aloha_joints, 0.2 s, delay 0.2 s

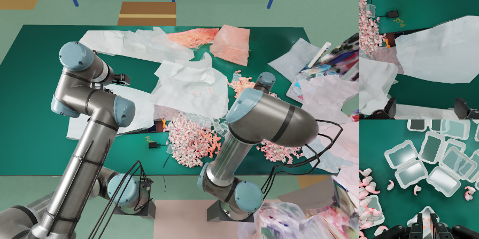R joints 64 -74 119 -135 -90 15, 501 -352 41, 0 0 -100, 66 76 0, 15. L joints 73 -125 111 -102 -82 -15, 373 313 420, 45 0 -89, 0 100 0, 87. Camera -154 31 1078, 49 1 -87, 5 -100 2
[1.277, -2.188, 1.944, -1.780, -1.439, -0.264, 1.00, 1.110, -1.294, 2.078, -2.357, -1.574, 0.255, 0.17]

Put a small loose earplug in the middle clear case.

[1.277, -2.188, 1.944, -1.780, -1.439, -0.264, 1.00, 1.110, -1.266, 2.088, -2.395, -1.574, 0.258, 0.00]
